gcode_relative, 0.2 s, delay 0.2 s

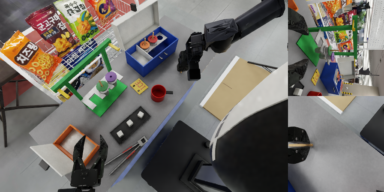R 329 -301 17, 13 -16 -98, 77 64 -1, 6. L 408 252 135, 65 -74 -17, -75 -66 0, 61. Camera 197 207 704, 26 -33 -91, -79 -62 0

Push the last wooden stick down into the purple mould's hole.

T1 G91 G1 X5.8 Y10.5 Z14.8 A3.1 B-0.1 C-2.4 S0.0
T2 G91 G1 X0.0 Y0.0 Z0.0 A0.0 B0.0 C0.0 S59.8
